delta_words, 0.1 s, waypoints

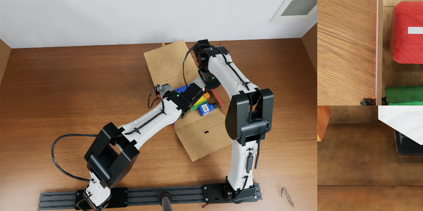R 240 722 396, 37 92 12, -36 3 93, 0. L 29 721 275, -19 90 39, 92 2 39, 2. Camera 797, -1 93 37, 100 1 0

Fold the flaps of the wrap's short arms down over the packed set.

R left 25 up 18 near 1 tipaway 1 ccw 2 tipleft 5 L right 3 away 2 tipaway 1 tipright 2 close 2
